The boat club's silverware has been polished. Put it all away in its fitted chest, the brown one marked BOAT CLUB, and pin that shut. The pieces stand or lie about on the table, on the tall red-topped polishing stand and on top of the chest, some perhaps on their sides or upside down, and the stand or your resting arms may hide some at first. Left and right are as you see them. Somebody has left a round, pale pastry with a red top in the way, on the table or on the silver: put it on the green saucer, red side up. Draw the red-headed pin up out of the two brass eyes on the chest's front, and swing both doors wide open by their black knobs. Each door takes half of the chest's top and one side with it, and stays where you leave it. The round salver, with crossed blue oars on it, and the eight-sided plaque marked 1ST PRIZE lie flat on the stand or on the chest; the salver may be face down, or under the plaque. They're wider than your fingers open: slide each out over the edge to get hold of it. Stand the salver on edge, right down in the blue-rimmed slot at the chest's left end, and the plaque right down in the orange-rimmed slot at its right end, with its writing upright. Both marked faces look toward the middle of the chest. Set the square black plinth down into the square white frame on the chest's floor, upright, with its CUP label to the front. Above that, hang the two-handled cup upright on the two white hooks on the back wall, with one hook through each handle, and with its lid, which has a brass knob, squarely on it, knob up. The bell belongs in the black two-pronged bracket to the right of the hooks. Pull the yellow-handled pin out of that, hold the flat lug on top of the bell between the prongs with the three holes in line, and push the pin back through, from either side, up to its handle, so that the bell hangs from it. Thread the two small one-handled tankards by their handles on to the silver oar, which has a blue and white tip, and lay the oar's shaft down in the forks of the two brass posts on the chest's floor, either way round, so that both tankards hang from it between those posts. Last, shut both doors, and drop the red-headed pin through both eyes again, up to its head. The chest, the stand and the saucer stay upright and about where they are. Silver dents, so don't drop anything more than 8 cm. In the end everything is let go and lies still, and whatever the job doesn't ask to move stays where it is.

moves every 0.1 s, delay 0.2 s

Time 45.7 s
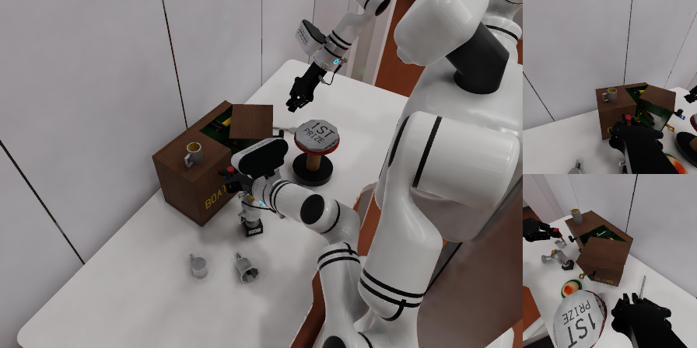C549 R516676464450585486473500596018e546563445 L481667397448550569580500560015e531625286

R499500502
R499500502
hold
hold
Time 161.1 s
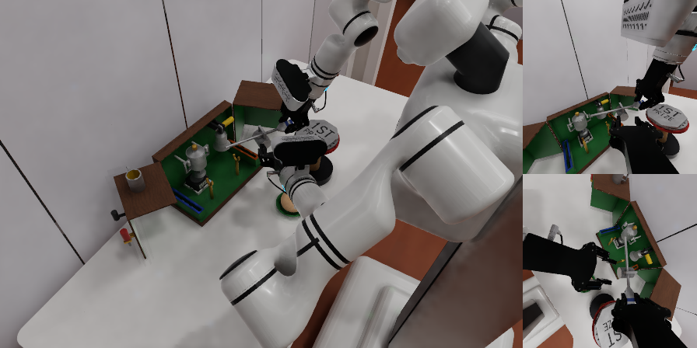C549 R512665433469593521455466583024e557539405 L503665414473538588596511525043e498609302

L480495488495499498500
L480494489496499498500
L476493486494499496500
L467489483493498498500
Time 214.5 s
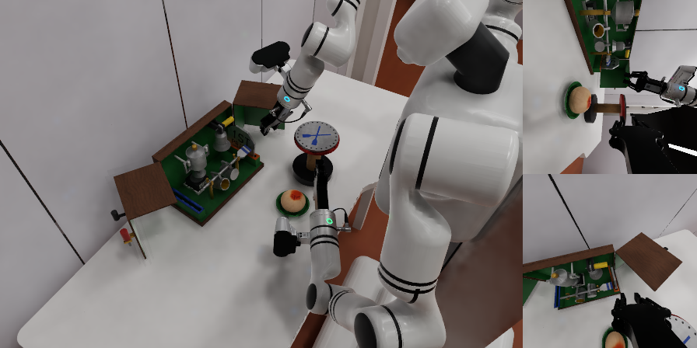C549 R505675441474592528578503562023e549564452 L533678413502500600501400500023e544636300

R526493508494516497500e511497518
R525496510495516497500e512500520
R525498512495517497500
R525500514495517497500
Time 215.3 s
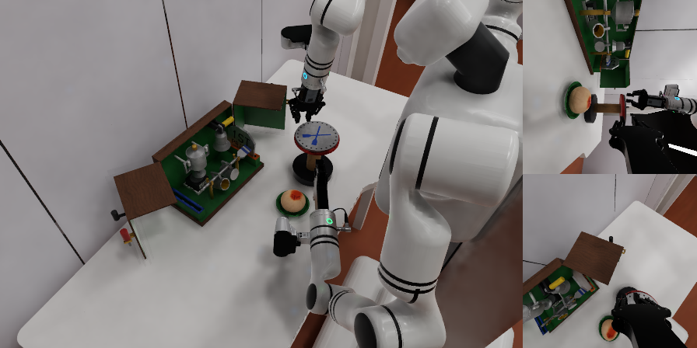C549 R526672449494598520598502519023e558561465 L533678413502500600501400500023e544636300

R507500505498506500500
R506500505498505499500
R506501505498506499500
R506501506499506500500
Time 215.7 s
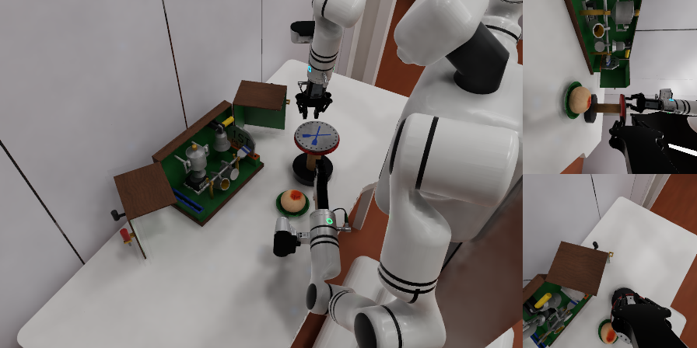C549 R530673451497599517600501509023e562560469 L533678413502500600501400500023e544636300

R506500505498505500500
R506500505498504499500
R505500505499505499500
R505500505499505500500
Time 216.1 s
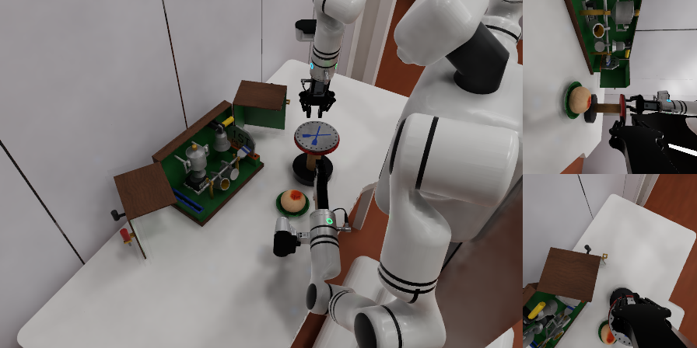C549 R533673453500599515600500502023e564561471 L533678413502500600501400500023e544636300

R503500504499503500500
R501500502
hold
hold
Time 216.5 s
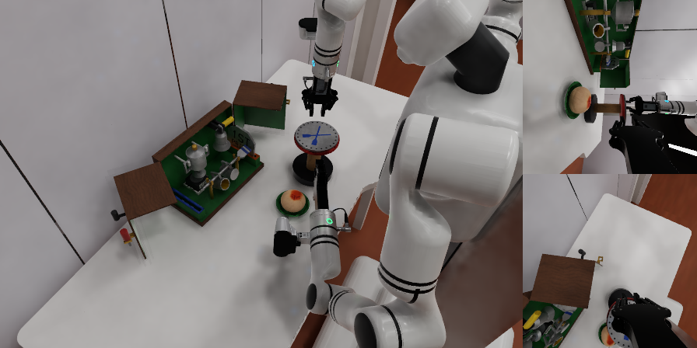C549 R534673454501599514600500498023e565561472 L533678413502500600501400500023e544636300

hold
R500502501
R500505501
R500505501
R501506500
R500507500
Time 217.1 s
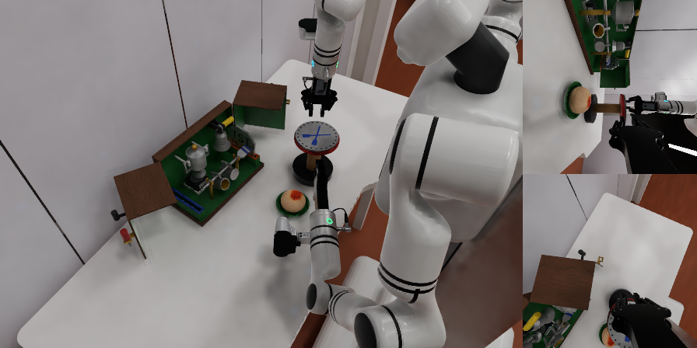C549 R534674455500599513600500497023e565561473 L533678413502500600501400500023e544636300

R501506500
R500504499
R501504500
R500503497
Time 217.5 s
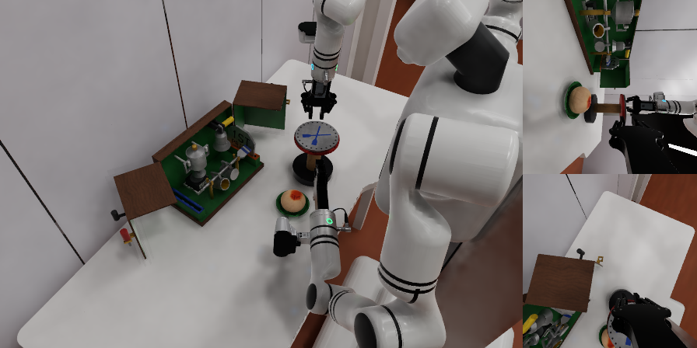C549 R534676455500599513600500497023e565563472 L533678413502500600501400500023e544636300

R501502495
R500500494
R500500494
R500500493
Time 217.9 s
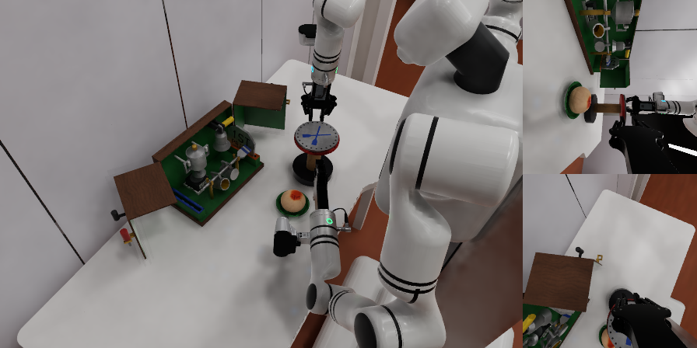C549 R534677453500599513600500497023e564563472 L533678413502500600501400500023e544636300

R500500493
R499500493
R499500493
R500500493
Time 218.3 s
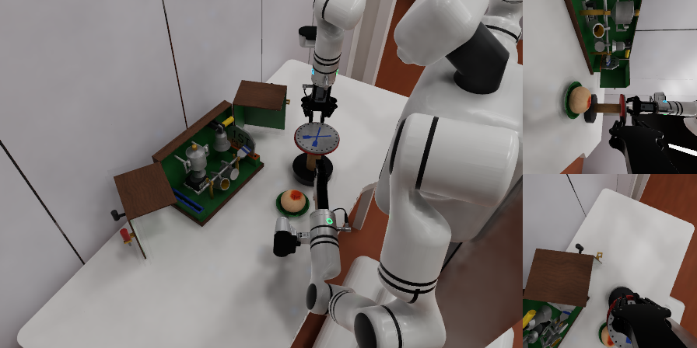C549 R534677451501599514600500497023e563563471 L533678413502500600501400500023e544636300

R500500493
R500500492
R500500493
R500500493
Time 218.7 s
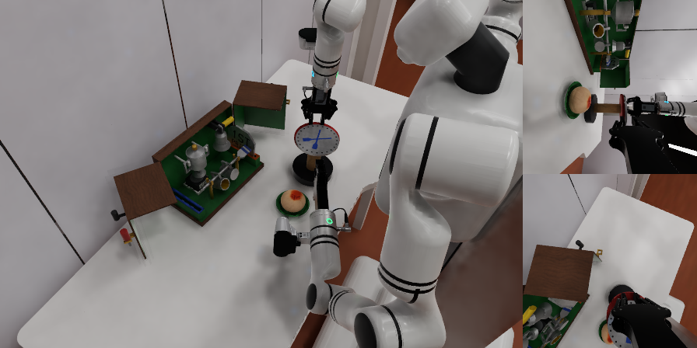C549 R534677449500599514600500497023e561563470 L533678413502500600501400500023e544636300

R500500493
R499501493
R499501493
R500500492
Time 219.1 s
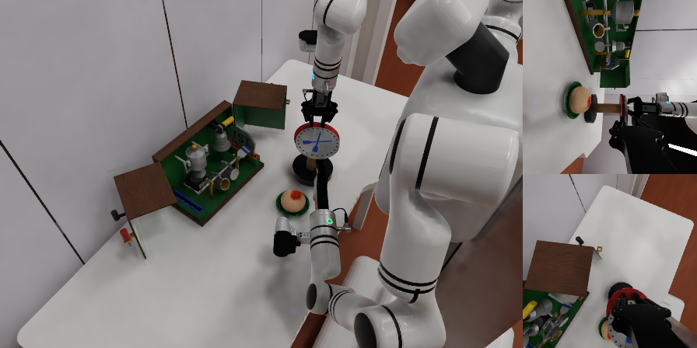C549 R534677446501599513600500497023e560564468 L533678413502500600501400500023e544636300

R500500493
R500500496
hold
hold
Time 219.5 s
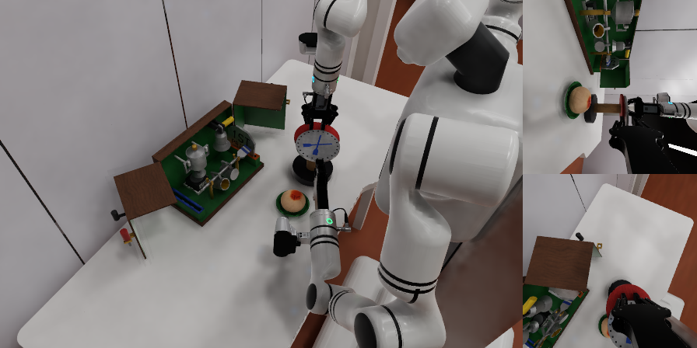C549 R534677444500599513600500497023e559563467 L533678413502500600501400500023e544636300

hold
R500491502 L501498507
R500483505 L502497513
R488487505504494502507 L503497517
R478495503507487503507 L502499518
R474499498508483504493 L501499516
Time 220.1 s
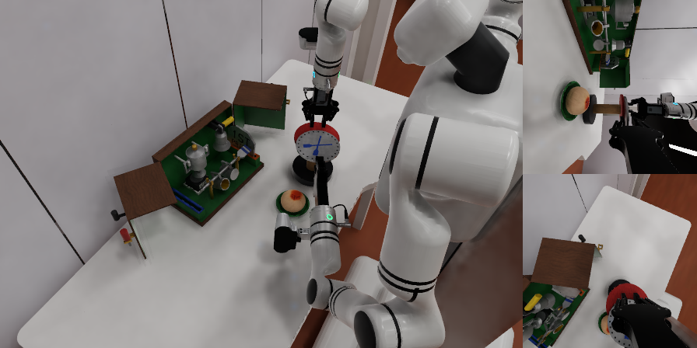C549 R532673445499599516600501501025e559561466 L533677417502500600501400500023e544636302

R476500499508484504490 L501499514
R475501499508484503493 L500500508500500499477
R475501500508484503500 L500500503500500499477
R475502498508483504500 L500501501500500500489
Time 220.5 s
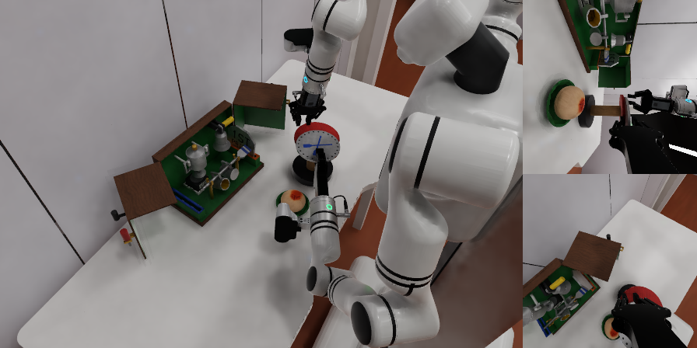C549 R521673445489596525597505525019e554561460 L534677422502500600500400500011e544637305

R475503498508484504500 L500500501500500500495e494499499
R475505498507484504500 L500500501500500500495e493499499
R475507498507484504500e493513491 L498500500500500500495
R475509498508484503500e493515490 L500494500
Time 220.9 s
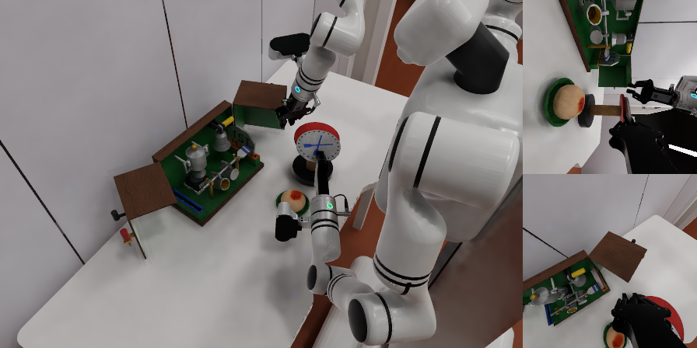C549 R511674444476592531588506548019e550564454 L533677422502500600500400500006e543637305

R476511498508484503500 L501488500
R478510498507485503500 L501487499
R481509498505487502500 L500491498
R485507499504490502500 L500493499
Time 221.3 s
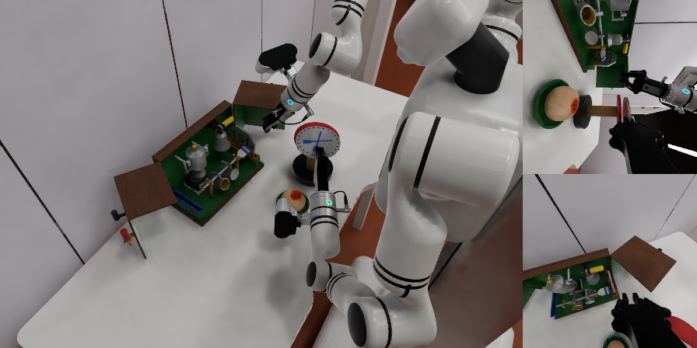C549 R500678443464587535574504567019e547569450 L533673422502500600500400500006e542637303

R493504499503495501500 L501496500
R494504499502496501500 L502499500
R492504500503495501500 L502500499
R492504501503495501500 L502499500
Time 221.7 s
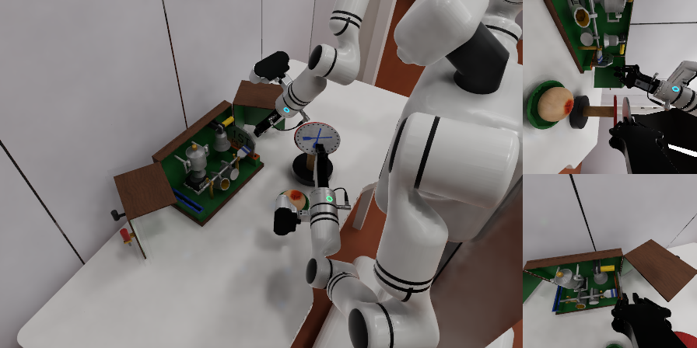C549 R496679443458584534567503575019e546571447 L533671422502500600501400500006e542636301

R494504500502496501500 L502499500
R494504500502496501500
R494504500502496501500
R494504500502496501500
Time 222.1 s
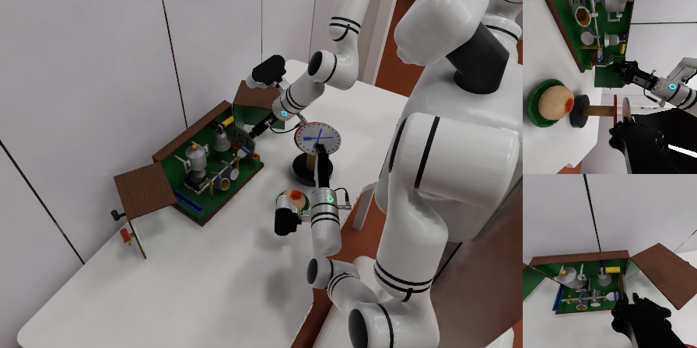C549 R493681443455582534561501579019e546573446 L533671422502500600500400500006e542636300

R497502501
hold
Le495499499
Le495499499
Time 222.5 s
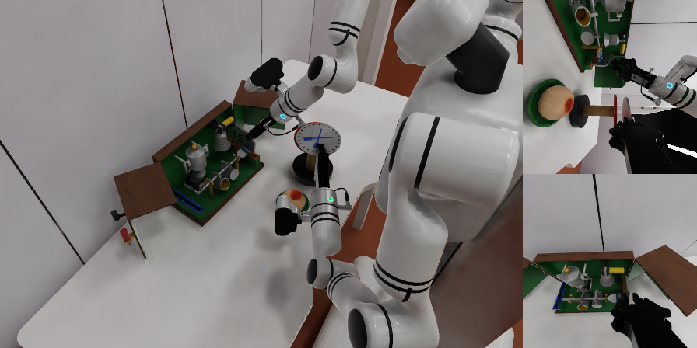C549 R491682442453581534559500581019e546574446 L533671422502500600500400500006e542636300

hold
hold
hold
hold
